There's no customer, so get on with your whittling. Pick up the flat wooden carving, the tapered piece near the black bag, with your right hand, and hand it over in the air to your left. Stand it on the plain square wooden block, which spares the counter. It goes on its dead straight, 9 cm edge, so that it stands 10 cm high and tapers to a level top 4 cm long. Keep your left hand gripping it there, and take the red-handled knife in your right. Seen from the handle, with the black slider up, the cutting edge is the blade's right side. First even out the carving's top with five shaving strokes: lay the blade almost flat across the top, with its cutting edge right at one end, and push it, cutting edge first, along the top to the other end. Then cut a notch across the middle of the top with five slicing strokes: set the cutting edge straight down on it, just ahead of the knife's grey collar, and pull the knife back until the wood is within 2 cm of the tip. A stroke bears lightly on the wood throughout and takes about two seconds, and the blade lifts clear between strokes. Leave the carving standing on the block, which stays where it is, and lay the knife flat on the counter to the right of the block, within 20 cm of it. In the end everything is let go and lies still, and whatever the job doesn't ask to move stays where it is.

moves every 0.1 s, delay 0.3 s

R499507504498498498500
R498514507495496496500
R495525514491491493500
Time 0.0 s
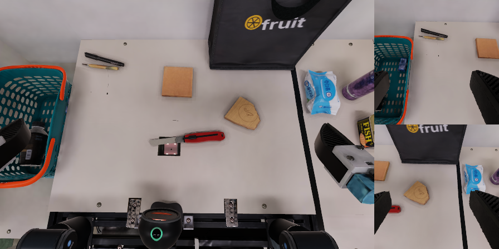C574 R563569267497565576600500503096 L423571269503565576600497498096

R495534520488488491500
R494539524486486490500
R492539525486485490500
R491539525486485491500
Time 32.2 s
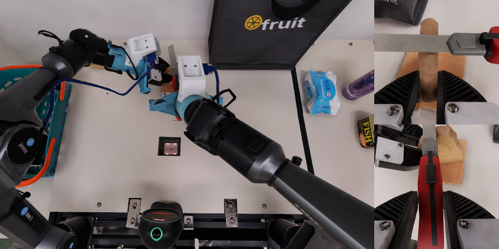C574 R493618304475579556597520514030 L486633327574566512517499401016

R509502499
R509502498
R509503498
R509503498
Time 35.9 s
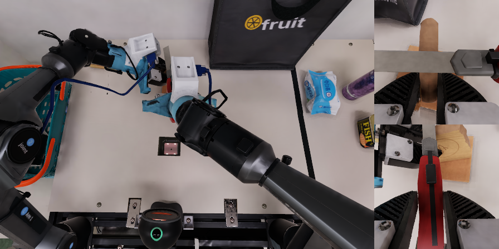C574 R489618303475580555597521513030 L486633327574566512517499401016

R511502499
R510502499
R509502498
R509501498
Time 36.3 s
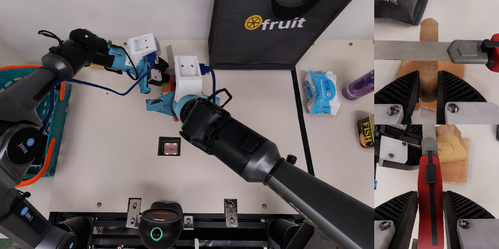C574 R491618304476580555597521513030 L486633327574566512517499401016

R510502498
R510502498
R509502498
R509503499
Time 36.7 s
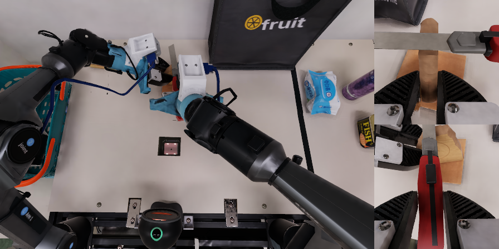C574 R493618304476580555597520513030 L486633327574566512517499401016

R509503499
R509503498
R510503498
R510503498
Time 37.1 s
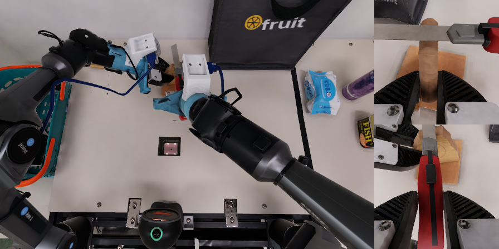C574 R495618304475580555597521514030 L486633327574566512517499401016

R508498498
R507492497
R498490495
R489488495
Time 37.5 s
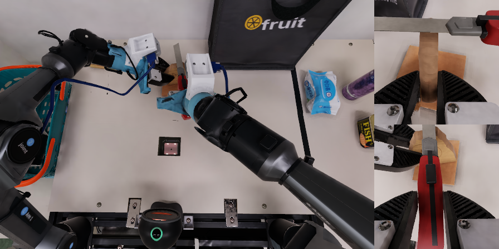C574 R497618305475580555597521514030 L486633327574566512517499401016

R479490495
R472495493
R480503495
R489507497
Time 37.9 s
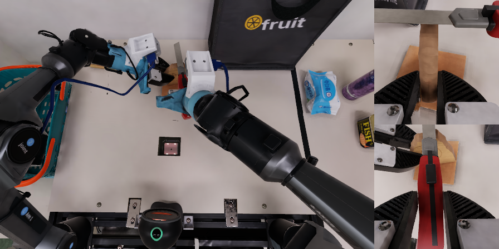C574 R496616304476580555597521513030 L486633327574566512517499401016

R497506499
R500503500
hold
hold
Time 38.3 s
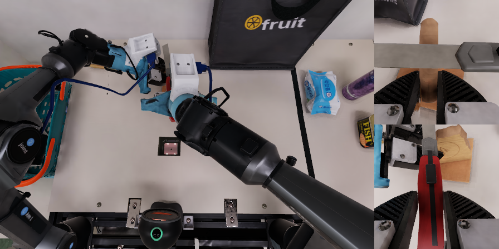C574 R489616302475580554597522513030 L486633327574566512517499401016

hold
R501502500499500499490
R501505500
R501507500
R501509500
R503507500
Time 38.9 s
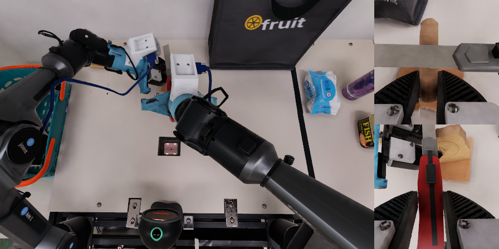C574 R489616303476580554597521512030 L486633327574566512517499401016

R504506500
R505505500
R507504501
R508503501
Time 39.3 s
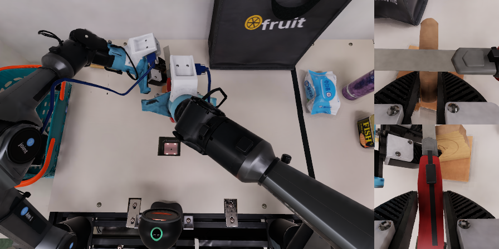C574 R489618303476581554597520513030 L486633327574566512517499401016

R509503500
R510503499
R510503499
R510502499
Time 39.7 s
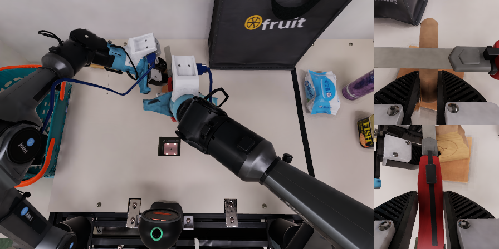C574 R490618303476580554597521513030 L486633327574566512517499401016

R510502499
R509502498
R509502498
R508502498
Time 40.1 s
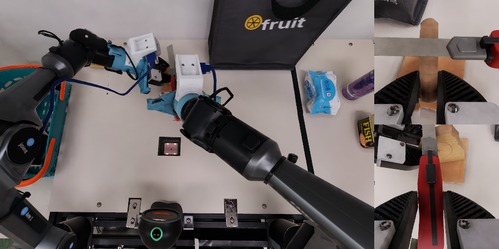C574 R492618304476580555597520513030 L486633327574566512517499401016

R508503498
R508503498
R509503498
R509503498
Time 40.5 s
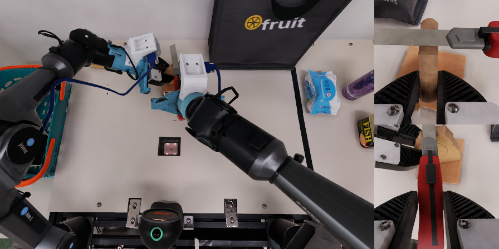C574 R494618304476580555597520513030 L486633327574566512517499401016

R509503498
R509503498
R509504498
R507498497
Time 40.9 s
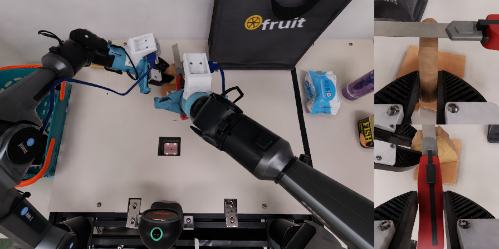C574 R496618305476580555597520513030 L486633327574566512517499401016

R506492496
R497490495
R489488495
R478490495
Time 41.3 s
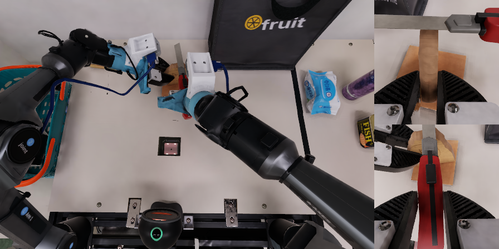C574 R497618305476580554597520513030 L486633327574566512517499401016

R471496493
R478503494
R488507496
R496506499
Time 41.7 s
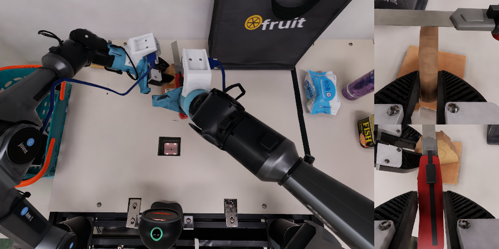C574 R494615304476580554597520513030 L486633327574566512517499401016

R499503500
hold
hold
hold
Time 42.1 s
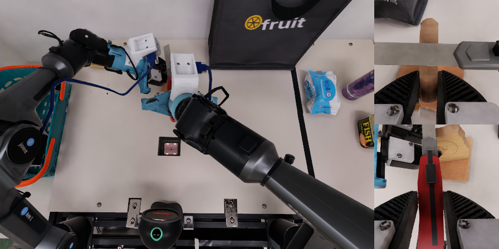C574 R489616303476581554597521512030 L486633327574566512517499401016

R499502500
R499503500
R499506500
R499509500
R501508500
R504507499
R506505499
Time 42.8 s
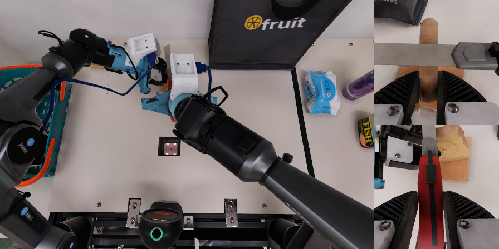C574 R489617303476581554597520512030 L486633327574566512517499401016

R506504500
R508503500
R510502500
R511502499
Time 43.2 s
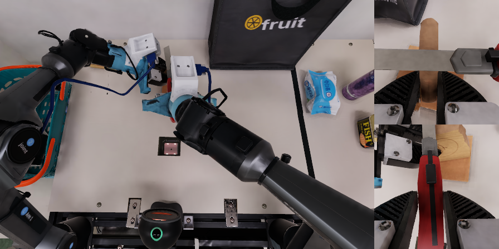C574 R489618303476581554597521513030 L486633327574566512517499401016

R510502499
R509502499
R509502499
R509502498
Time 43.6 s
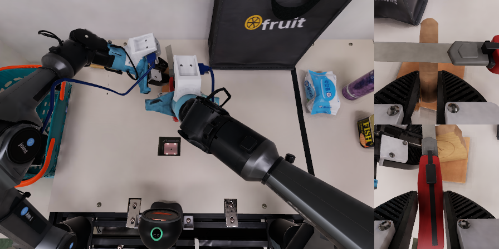C574 R491618304476580555597520513030 L486633327574566512517499401016

R509502498
R509502498
R509502498
R509502498
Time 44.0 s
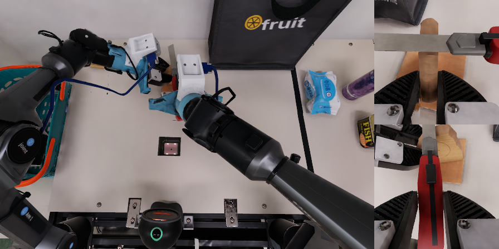C574 R493618304476580555597520513030 L486633327574566512517499401016

R509502498
R509503498
R509503498
R509503498
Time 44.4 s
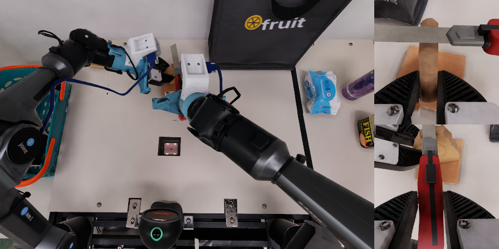C574 R495618304476580555597520513030 L486633327574566512517499401016

R510503498
R508498498
R506492497
R503488496
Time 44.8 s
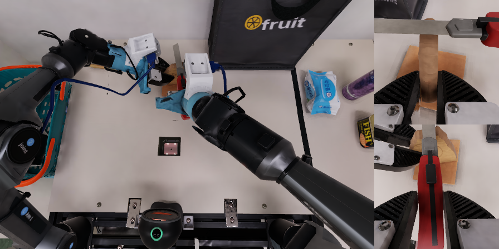C574 R496618305476580555597520514030 L486633327574566512517499401016

R500485496
R496488498503502509490
R494493499507503516490
R492497500509504523490
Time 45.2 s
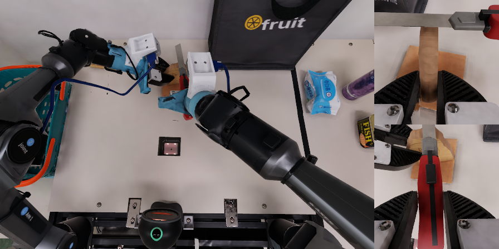C574 R498617304477581554597519513030 L486633327574566512517499401016

R492499501509504525490
R492496503507503526490
R491493503506502527490
R491492502504501528490
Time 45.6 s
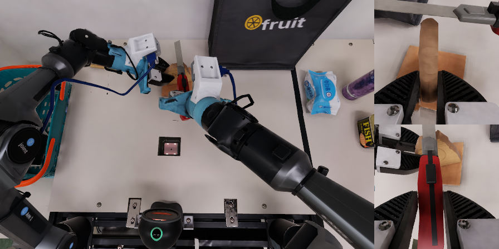C574 R496617304467573559594533511030 L486633327574566512517499401016

R491492501503500528490
R492492501501500528490
R492491501499499528490
R493492500497498527490
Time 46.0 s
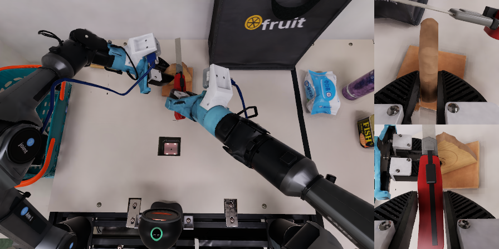C574 R493617305450558564581558510030 L486633327574566512517499401016

R494495499495498527490
R496495499493497526490
R498494499492497526490
R500493498491496526490
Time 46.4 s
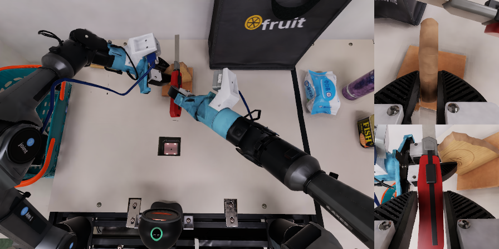C574 R491615305435542563560579509030 L486633327574566512517499401016

R501492498491496525490
R502493498491495523490
R502493498492496520490
R503494498493497515490
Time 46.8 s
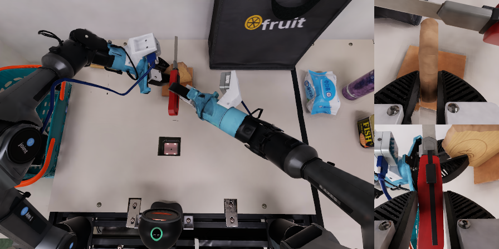C574 R490613306423527558535593503030 L486633327574566512517499401016

R503495498495497512490
R503497499497499507490
R502498499499499504490
R502498500
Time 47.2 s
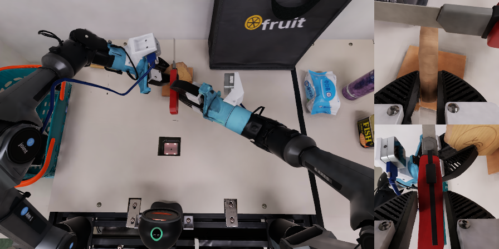C574 R490612306417517553516599495030 L486633327574566512517499401016

R502498500
R502498501
R501498500
hold
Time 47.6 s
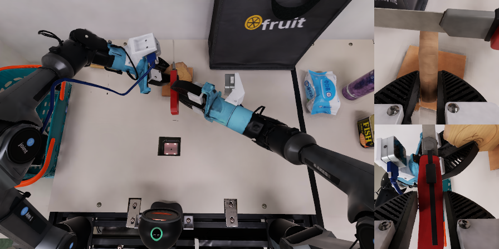C574 R490612305415515551513599493030 L486633327574566512517499401016

hold
hold
hold
hold
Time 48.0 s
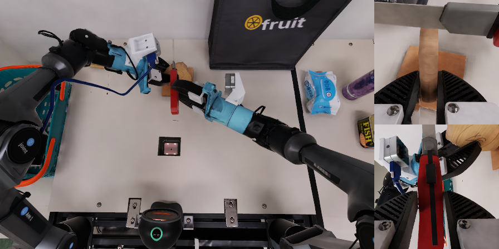C574 R490611305415514551512599494030 L486633327574566512517499401016

hold
hold
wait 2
R504502501
R507505502
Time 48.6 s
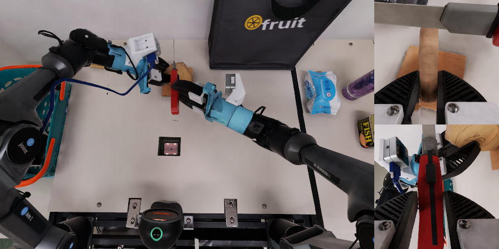C574 R490611305415514551512599493030 L486633327574566512517499401016

R506507502
R502509500
R499510497
R498511497
R498508494
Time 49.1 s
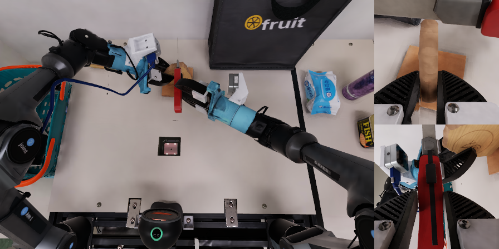C574 R493612307416513553511599493030 L486633327574566512517499401016

R499504492
R499503490
R499503489
R500502489
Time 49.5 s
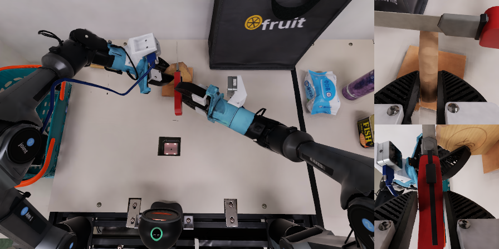C574 R492615306415513552512599494030 L486633327574566512517499401016

R499502487
R498502487
R498502487
R498502487
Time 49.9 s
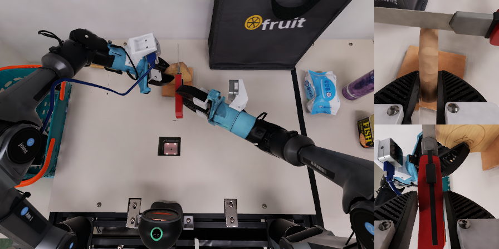C574 R493615303416512552511599495030 L486633327574566512517499401016

R498502486
R498502486
R498502486
R498502486
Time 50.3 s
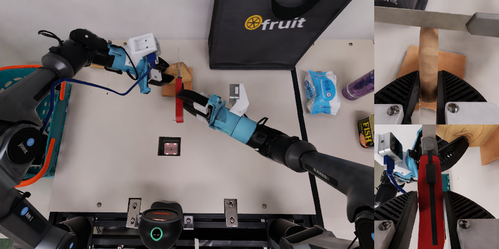C574 R493615300416512552511599495030 L486633327574566512517499401016

R498502487
R498502487
R498501487
R498502486
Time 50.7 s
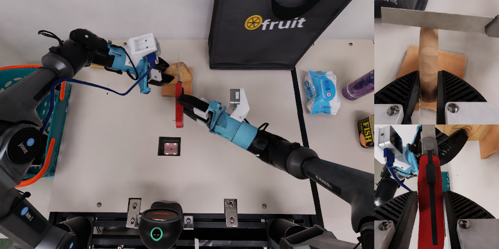C574 R493615297416512552511599495030 L486633327574566512517499401016

R498502486
R499502486
R499501486
R498496489
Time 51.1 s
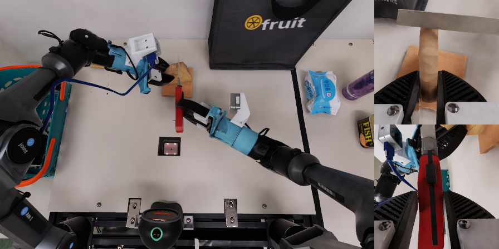C574 R493615294416512552511599495030 L486633327574566512517499401016

R498490493
R498488506
R498489518
R496492530
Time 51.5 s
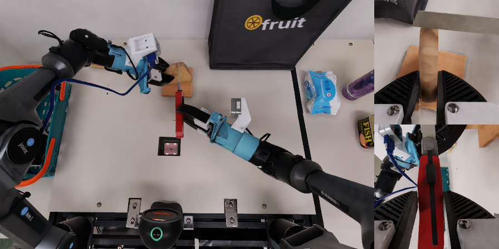C574 R493614291416513552511599494030 L486633327574566512517499401016

R496495539
R497502535
R498505527
R498505514
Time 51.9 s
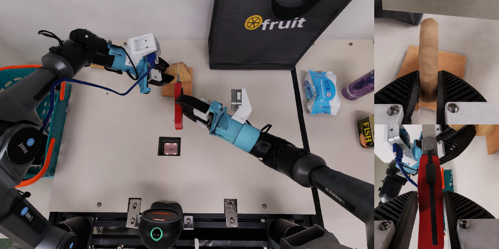C574 R493610297416512552511599494030 L486633327574566512517499401016

R498503506
R498502502
R498501501
R498500502
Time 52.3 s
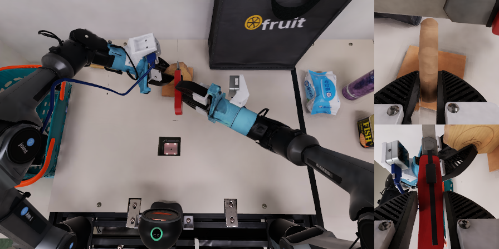C574 R493612305416512552511599494030 L486633327574566512517499401016

hold
hold
hold
hold
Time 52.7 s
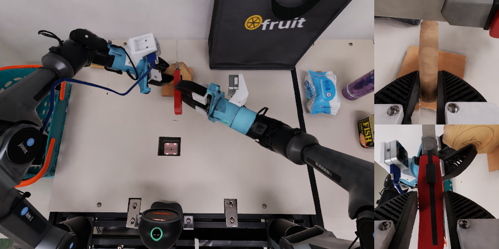C574 R492612305415513552511599494030 L486633327574566512517499401016

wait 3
R500503500
R499507501
R499509500
R499508500
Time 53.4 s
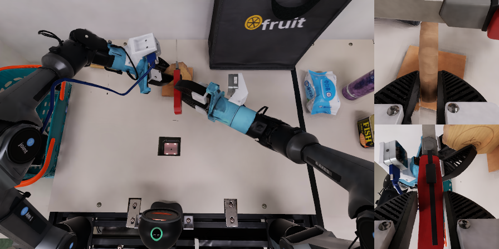C574 R492612306415514551512599493030 L486633327574566512517499401016

R500504497
R500503494
R501502490
R501502488
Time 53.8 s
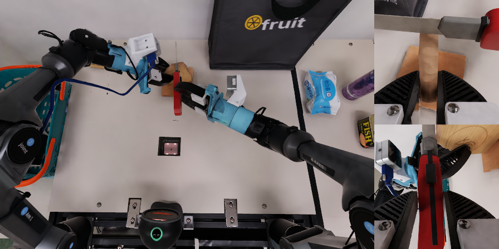C574 R492615306415514551513599494030 L486633327574566512517499401016

R501502487
R501502486
R501501486
R501501485
